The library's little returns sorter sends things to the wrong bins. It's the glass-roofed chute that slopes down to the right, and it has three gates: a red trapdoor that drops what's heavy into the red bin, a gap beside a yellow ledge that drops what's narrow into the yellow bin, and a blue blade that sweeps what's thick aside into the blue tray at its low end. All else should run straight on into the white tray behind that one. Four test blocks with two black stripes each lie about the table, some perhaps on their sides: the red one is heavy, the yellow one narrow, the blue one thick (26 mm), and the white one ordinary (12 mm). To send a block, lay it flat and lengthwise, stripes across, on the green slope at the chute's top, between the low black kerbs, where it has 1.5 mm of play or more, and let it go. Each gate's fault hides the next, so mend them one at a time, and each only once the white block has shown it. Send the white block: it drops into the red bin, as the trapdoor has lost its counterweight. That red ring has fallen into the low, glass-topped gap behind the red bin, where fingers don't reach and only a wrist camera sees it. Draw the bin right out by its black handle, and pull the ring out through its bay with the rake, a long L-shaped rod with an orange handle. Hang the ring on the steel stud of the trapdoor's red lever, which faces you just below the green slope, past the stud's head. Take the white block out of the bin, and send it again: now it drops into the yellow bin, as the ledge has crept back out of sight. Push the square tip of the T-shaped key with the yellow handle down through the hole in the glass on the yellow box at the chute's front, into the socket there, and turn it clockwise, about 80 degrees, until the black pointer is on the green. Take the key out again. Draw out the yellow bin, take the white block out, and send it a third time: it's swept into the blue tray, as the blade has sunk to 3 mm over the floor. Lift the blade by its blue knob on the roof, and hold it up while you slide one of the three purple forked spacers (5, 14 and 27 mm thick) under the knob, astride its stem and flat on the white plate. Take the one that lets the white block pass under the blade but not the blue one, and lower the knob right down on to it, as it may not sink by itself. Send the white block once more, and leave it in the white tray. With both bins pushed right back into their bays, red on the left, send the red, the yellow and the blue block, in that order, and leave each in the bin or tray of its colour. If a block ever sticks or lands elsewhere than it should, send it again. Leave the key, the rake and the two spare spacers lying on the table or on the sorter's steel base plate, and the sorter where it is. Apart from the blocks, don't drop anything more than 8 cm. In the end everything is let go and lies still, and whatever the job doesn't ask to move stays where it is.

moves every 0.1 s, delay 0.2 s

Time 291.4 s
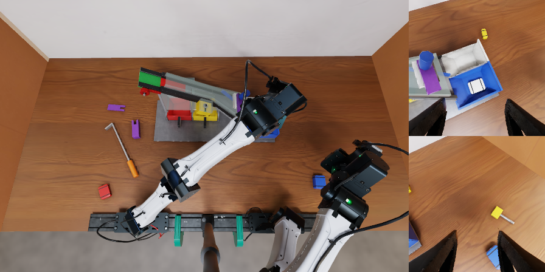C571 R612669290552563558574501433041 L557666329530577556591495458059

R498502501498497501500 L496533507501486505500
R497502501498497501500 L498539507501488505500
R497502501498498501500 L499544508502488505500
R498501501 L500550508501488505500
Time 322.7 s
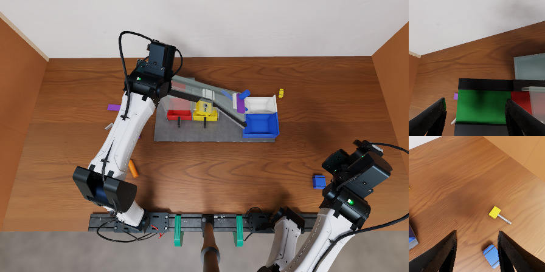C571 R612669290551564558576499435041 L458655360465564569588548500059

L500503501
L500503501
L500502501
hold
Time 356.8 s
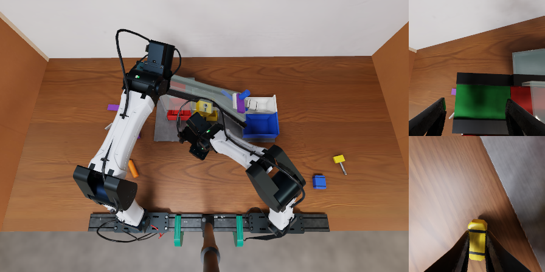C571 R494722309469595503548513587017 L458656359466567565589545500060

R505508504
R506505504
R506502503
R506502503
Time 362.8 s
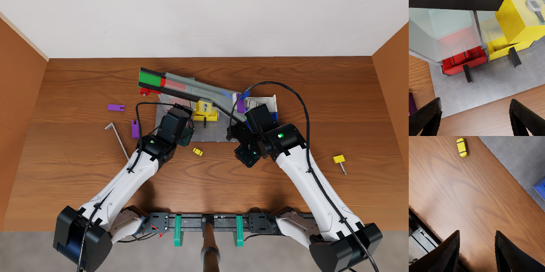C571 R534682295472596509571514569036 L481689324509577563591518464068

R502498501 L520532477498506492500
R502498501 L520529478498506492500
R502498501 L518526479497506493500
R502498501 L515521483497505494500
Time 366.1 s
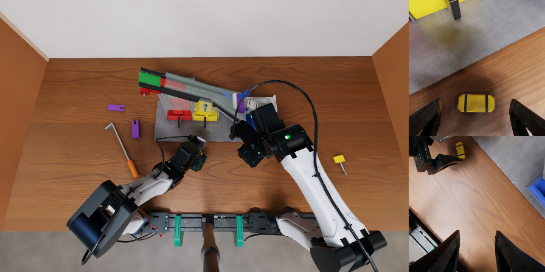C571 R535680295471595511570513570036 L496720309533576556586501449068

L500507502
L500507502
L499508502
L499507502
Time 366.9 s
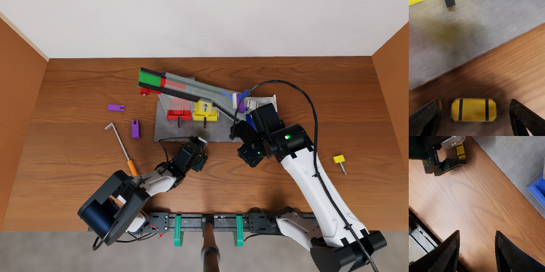C571 R535680295471595511570513570036 L497725309533576555586500448068

L499500502
L499499501
L499499501
L499499502
hold
L499499501500500500460
L500499500500501500460
L500499501500501500460
L500499501500500500460
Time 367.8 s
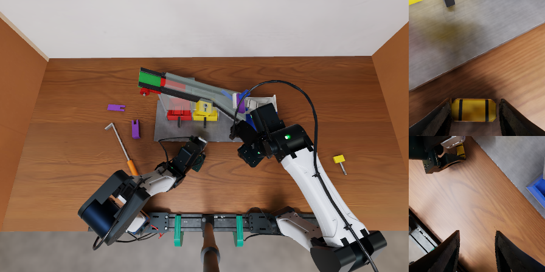C571 R535680295471595511570513570036 L497725309533576555585500448044

L499499501501500500460
L499499501501500500460
hold
hold
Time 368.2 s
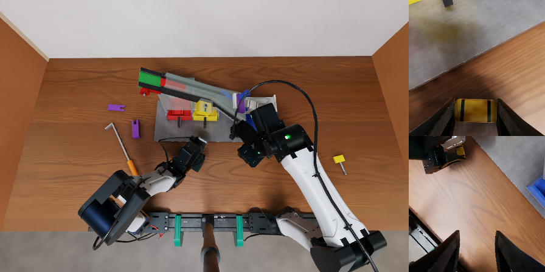C571 R535680295471595511570513570036 L497725309534576555585500447041

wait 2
R507503502502506499500 L498485501500499501490
R515506504505512498500 L496472501
R521510503505517496509 L495457509503497501490
R524514502503519494509 L498447521507496500490
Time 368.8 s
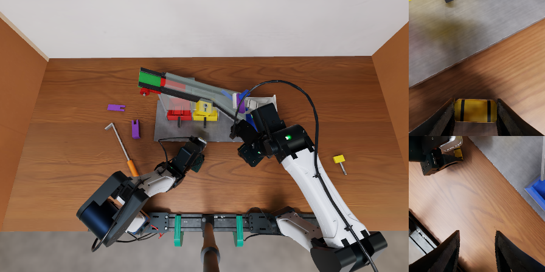C571 R535679296471595514572512568036 L495725308532579553585501447041

R523515502502518494500 L498448525507496500490
R523515503502518494506 L493451527507494502490
R523514502503517494506 L490453527507493504490
R523514502503518494500 L488451529508493505490
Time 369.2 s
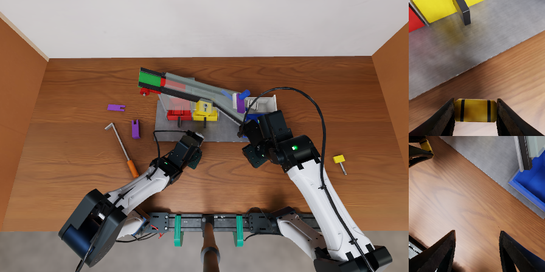C571 R541681298476594525583506556046 L493713310528580553586503450041

R518512501501514494500 L491459525508494503490
R519512501501514494505 L491458524508494503490
R520513502502515495505 L488456522506494505490
R523514501503517494500 L487449526507493505490
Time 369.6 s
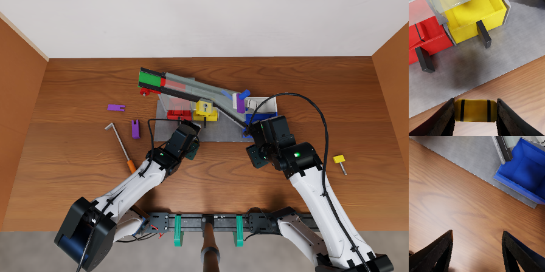C571 R546683299484593532590501544051 L489703316521579557589508455041

R519512500502514495500 L491455523508494503490
R519512500502514495506 L490457522508494503490
R520512501503515495506 L487456520506494505490
R523513500503517494500 L486449524507493505490
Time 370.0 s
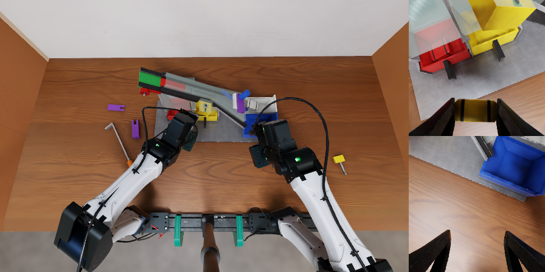C571 R550686300491592538595496532055 L486692322515579559591513460041

R519512499502514495500 L490458521507495504490
R520512499502515495506 L489463520505494505490
R521512499503516494506 L486465519503494507490
R524513499503517494500 L485458524505493507490
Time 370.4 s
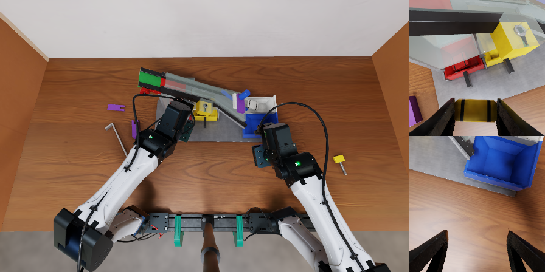C571 R555688300499590543598493519061 L482680327509577563592518465041

R520511499502514495500 L488464520506494505490
R520511498502515495505 L487465520505493506490
R521511498503516494505 L484466520503493507490
R524512497504517494500 L482460525505492507490
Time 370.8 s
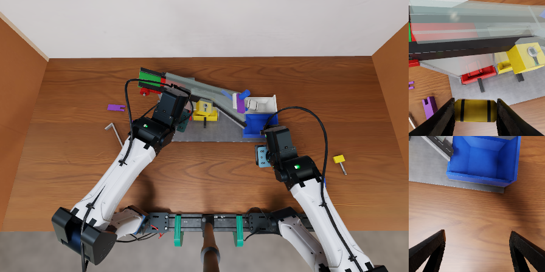C571 R559690301507589546599489505066 L479669332502576565593523470041

R520510497503514495500 L486467520505493506490
R521510497503515494506 L483470523505492507490
R522511497504517494506 L479472526504491509490
R525513495504518494500 L475470531505489510490
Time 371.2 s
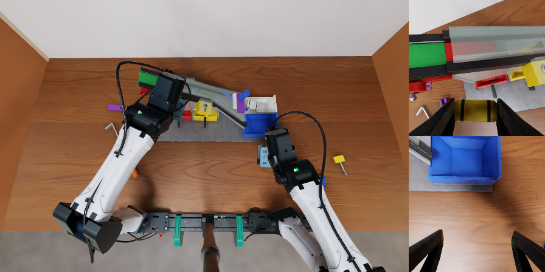C571 R564692301516586548599487492070 L475660337495574567593528476041

R527513494505520493505 L472478534506488512490
R529512494505521493505 L470488536506487512490
R527511494505520493500 L471496532505488512490
R529512492505522493506 L474504530505490510490
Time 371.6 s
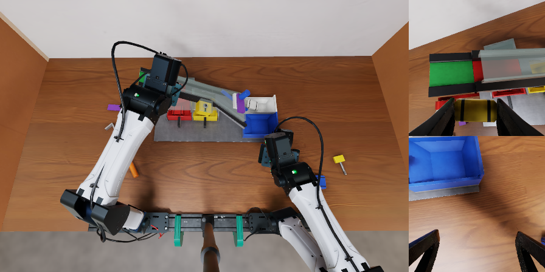C571 R568694300525583550596485478077 L470653346484572568592535484041

R532513490507525492506 L476508527505491509490
R535514487507527491508 L479510520503493507490
R536515486508528491506 L483516514500495506490
R537514485508529491507 L489514507498497505490
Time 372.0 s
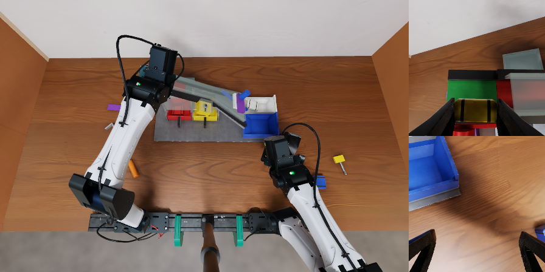C571 R576698299540578548588483456085 L461655357471566570590543496041

R537515483508529490500 L494511503498498504490
R536514481508529490500 L496507501499498503490
R536513480508528490500 L496506501499498503490
R536512479508528490500 L496504501499498503490
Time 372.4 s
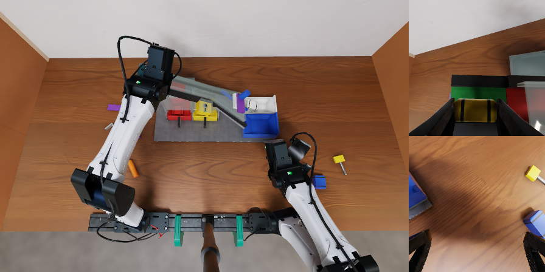C571 R585702296556572542572483433093 L459658359469565569589545498041

R535512477508528490500 L496504501499498503490
R534512476508528490500 L497503501
R533511475508527489500 L498503501
R533511474508527489500
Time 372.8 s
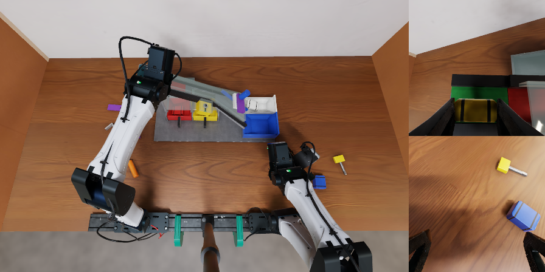C571 R595706291570565530550486414093 L458658359467565569589547498041

R532511473507526489500
R523507478505519491500
R520505479504516491500
R519504481504515492500
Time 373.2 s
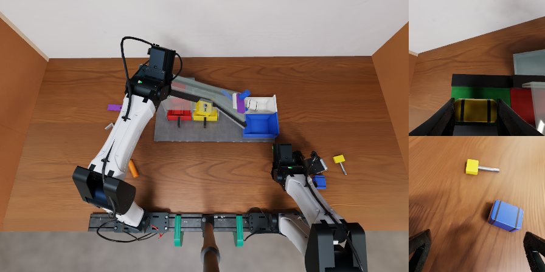C571 R603710285579559515524492403093 L458659359466565568588548499041

R519506479502515492500
R515505482501512493500
R512504483500510493500
R511503484499509493500
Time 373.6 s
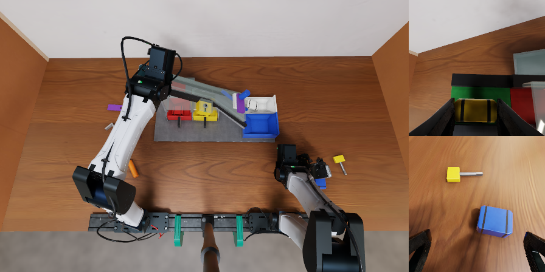C571 R608712282583555507509498400093 L458659359465565568588548499041

R511503484499508494500
R510503485499508494500
R510503485498508494500
R509504485498508494500
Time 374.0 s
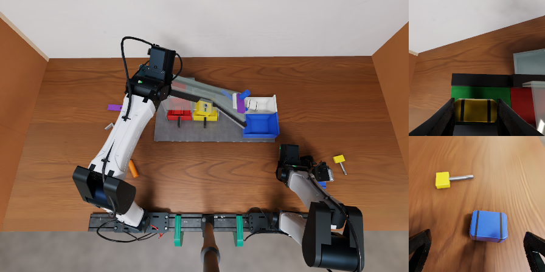C571 R611713279584554501501501400093 L458659359465565568588548499041

R507501488498505494500
R505500490498503495500
R504500490497502495500
R503500490496502496500
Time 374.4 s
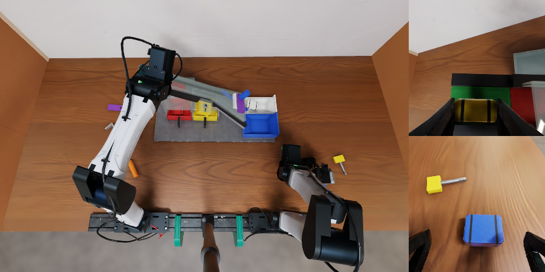C571 R613714278585552497495503400093 L458659359465565568588548499041

R503500490496502496500
R503500491496502496500
R502500491496501497500
R501500494497501498500
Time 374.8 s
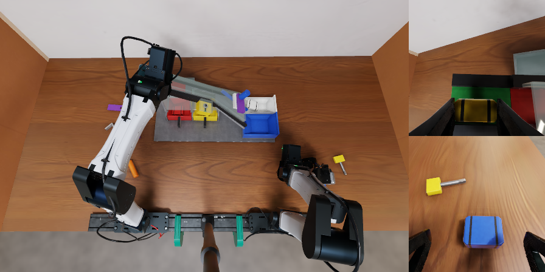C571 R613714277586551496494503400093 L458659359465565568588548499041

R501499497
hold
hold
hold
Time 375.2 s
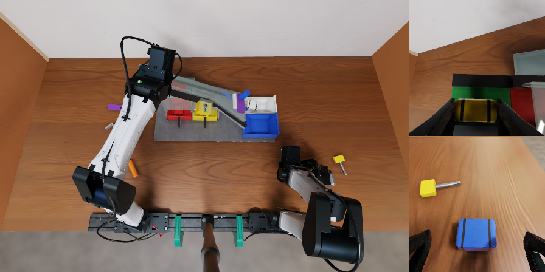C571 R614714276587549494493501400093 L458659359466565568588548499041

hold
L498503501501501501490
L497505501502501502490
L496507500501501502490
L494512496499501503490
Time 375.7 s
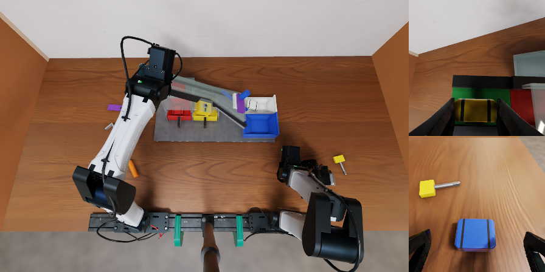C571 R614714275587549494493500400093 L458658360466564569588548499041

L492509496
L491508495501500503490
L490505494
L490503493
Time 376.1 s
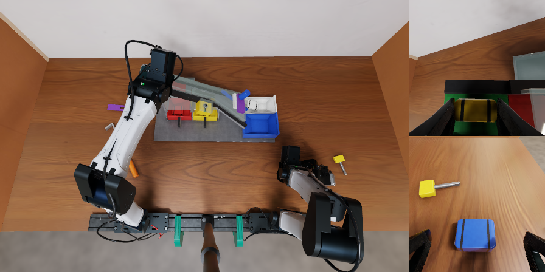C571 R614714275587549494493500400093 L458662361466563570587549498041

L490498493
L491497492
L491497492
L491497493
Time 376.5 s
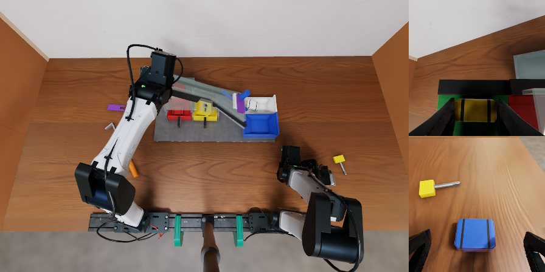C571 R614714275587549494493500400093 L458664362466562570586550497041

L491497493
L491497493
L493497494
L495499497
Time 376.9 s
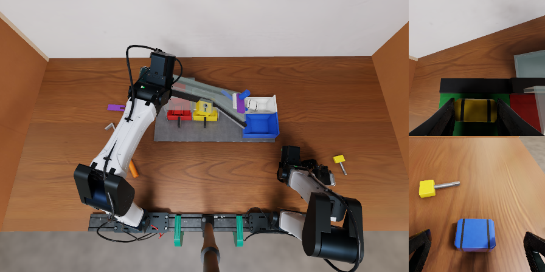C571 R614714275587549494493500400093 L457664361466562571586550498041

L498500498
hold
hold
hold
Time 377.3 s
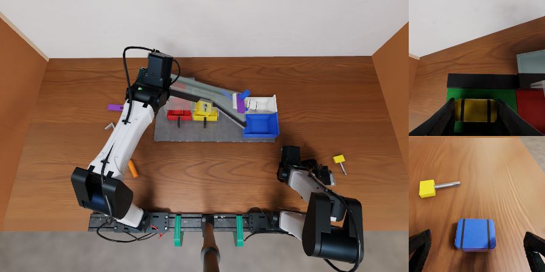C571 R614714276587549494493500400093 L456663360465561571586550499041

hold
L499501500499500500514
L499501500499499500508
L500501500499500500506
hold
L503500501
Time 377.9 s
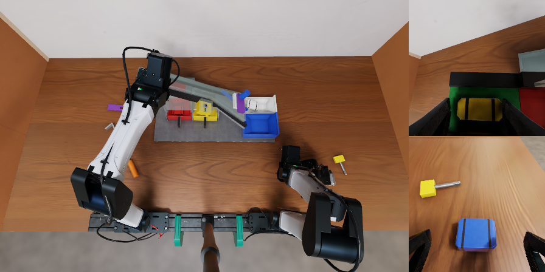C571 R614714276587549494493500400093 L455663360464561570586551499050

L502500501
L503500501
L505494501
L508489500
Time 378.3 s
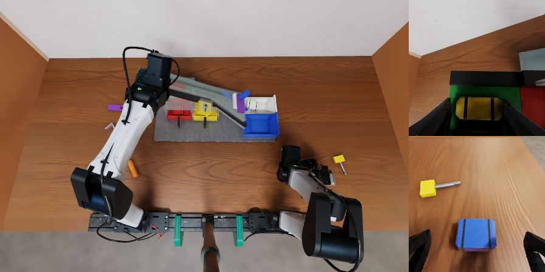C571 R614714276587549494493500400093 L455663360464562570586551499049

L511482499
L513478500503500499500
L513484501503500498500
L512490502503500498500
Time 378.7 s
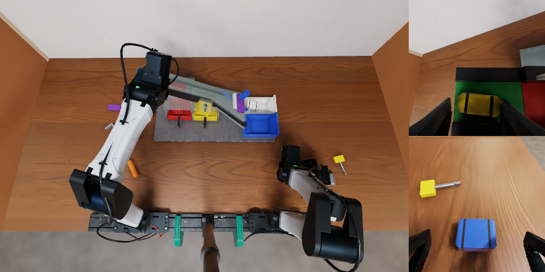C571 R614714276587549494493500400093 L454661358463563568585552498049

L508495503
L508497503
L508496503
L508497503
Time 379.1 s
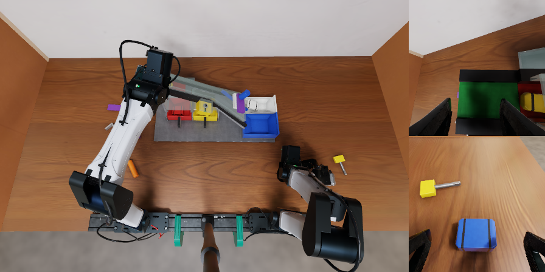C571 R614714276587549494493500400093 L456658358464563569586551498049

L506498503
L504501502
L502502502
L501502501
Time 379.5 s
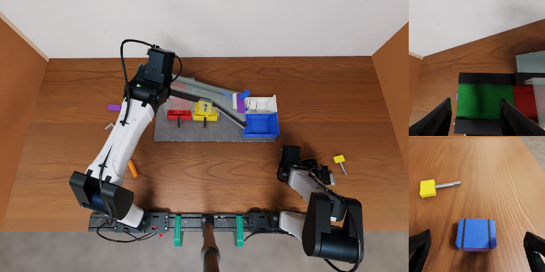C571 R614714276587549494493500400093 L457657358465562570586550499049

hold
hold
hold
R503508500
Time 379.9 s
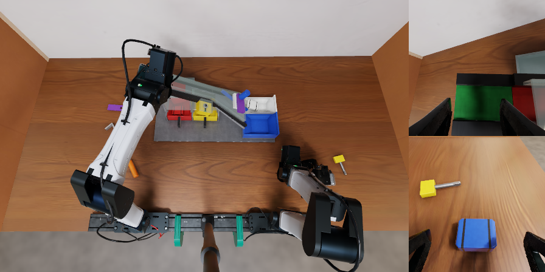C571 R614714276587549494493500400093 L458657358464562570586550499049

R506514500500499499500
R505515496
R503517488493498500500
R503517488493499501500
R503516489493499501500
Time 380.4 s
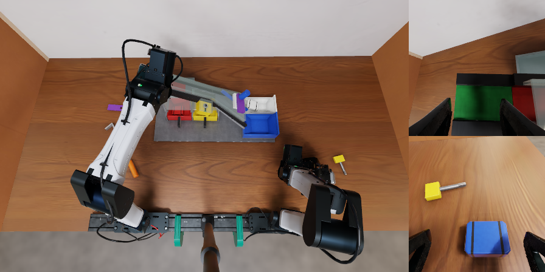C571 R616716278588548496492506400093 L458657358464562570586550499049

R502515489494499501500
R500512489495498501500
R500512489495498501500
R500512489495499501500
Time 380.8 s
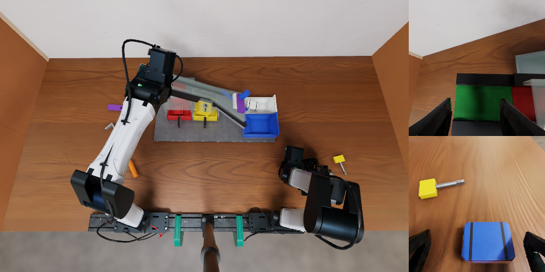C571 R618720278588548495492505400093 L458657358464562570586550499049

R501513489494499501500
R500511489495499501500
R498509489495499501500
R497507489495499502500
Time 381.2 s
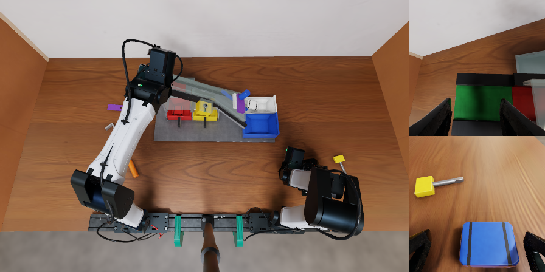C571 R619722278588547495492505400093 L458657358464562570586550499049

R497505490496499501500
R498505491497499501500
R498504491497499501500
R497504490497499501500
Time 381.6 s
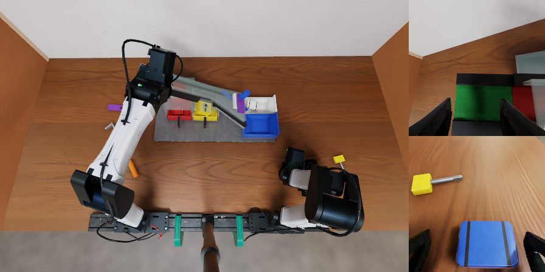C571 R619723278588548495493503400093 L458657358464562570586550499049

R498503493
R499501497
hold
hold
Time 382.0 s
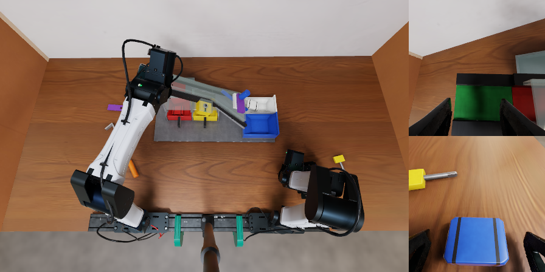C571 R618724275587548494493500400093 L458657358464562570586550499049

hold
R500499500500500500460
R500499500500500500460
R500499500500500500460
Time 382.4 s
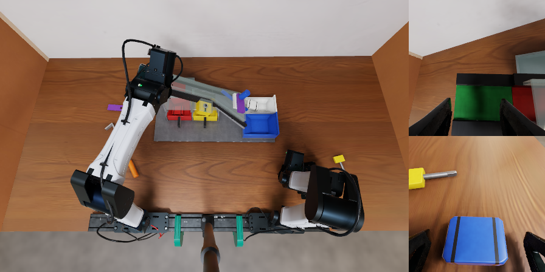C571 R618724275587548494494500400083 L458657358464562570586550499049

R500499500500500500460
R500500500500500500460
R500500500500501500460
R500500500500501500460
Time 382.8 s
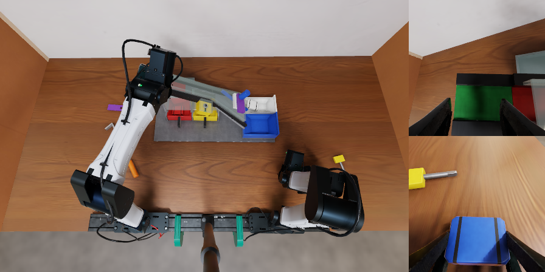C571 R618724275587548495494500400051 L458657358464562570586550499049

hold
R500499502
R500499502
R501499503
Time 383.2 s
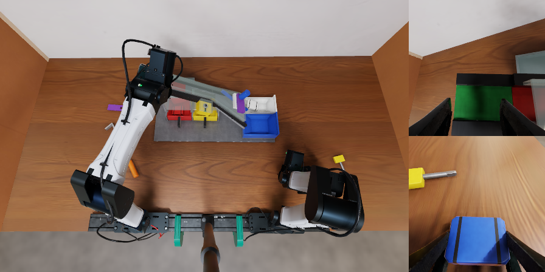C571 R618724275587548494493500400051 L458657358464562570586550499049

R501499503
R501499503
R500500502
R500500502
R500500502
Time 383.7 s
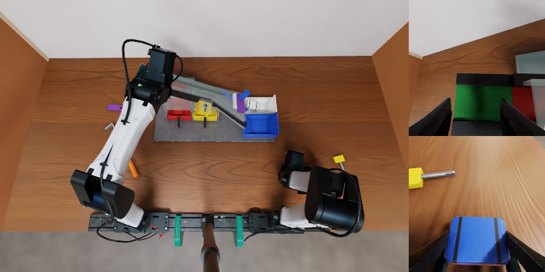C571 R618724275587549494493499400051 L458657358464562570586550499049

hold
hold
hold
hold
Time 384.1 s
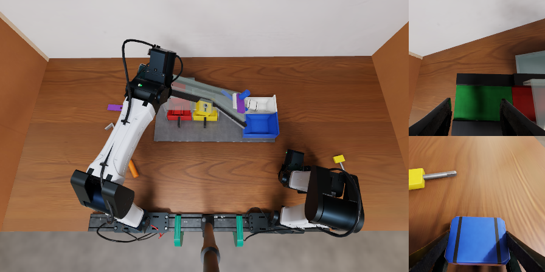C571 R618724275587549494493500400051 L458657358464562570586550499049

R497487501500499500490 L493490486501499497500
R494474502 L487480472502498493500
R487467510505496500490 L481477460504497489500
R481467520509494499490 L479477455506496486500
R477471520509494500490 L477486455504496485500
R473475521510494500490 L479504457502496485500
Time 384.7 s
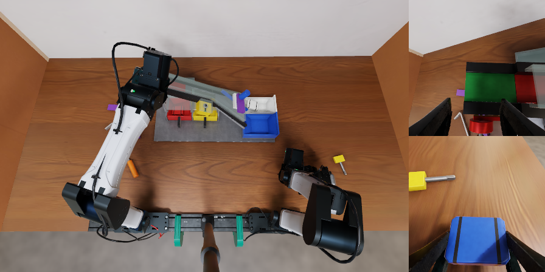C571 R615717275586550494496494400051 L455652351467562571588547501049

R470476524512493501490 L481517459501497485500
R467477524513492502490 L482522460501497485500
R476483518512495502490 L488516471501498488500
R475483518511496503490 L489518472501498488500
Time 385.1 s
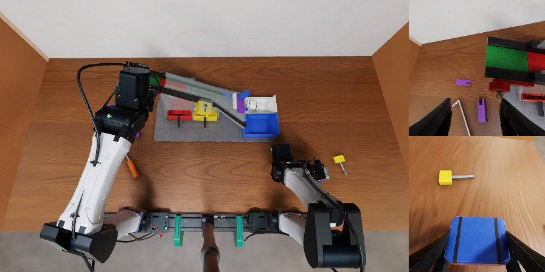C571 R606710280586552503507495400051 L448650338471563572593536506049

R472481517509494503490 L488524470502498487500
R466478522510492504490 L484530464501497486500
R475485517509495504490 L489522472501498489500
R475484516508495504490 L491521473502499488500
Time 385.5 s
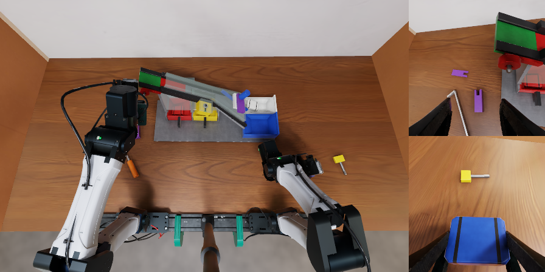C571 R597703285584552513516500401051 L443656329475564573596527510049

R472482515506494504490 L490525471502499488500
R466478519506492504490 L487531464501498486500
R475484514505495504490 L493522473501500489500
R475485513505494504490 L495520476501500489500
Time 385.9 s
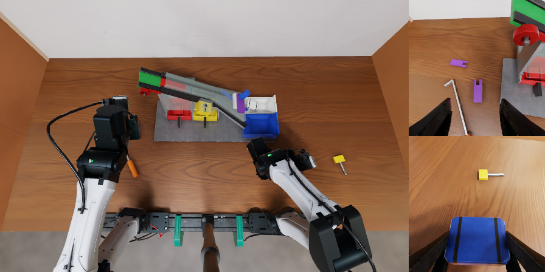C571 R588697291581554523524505403051 L438661319478564574597518514049

R473483513503493503490 L494521475501500488500
R467478517504491503490 L491524470501500488500
R475484513503494503490 L496518478501501490500
R476484512503494503490 L503515488500503493500
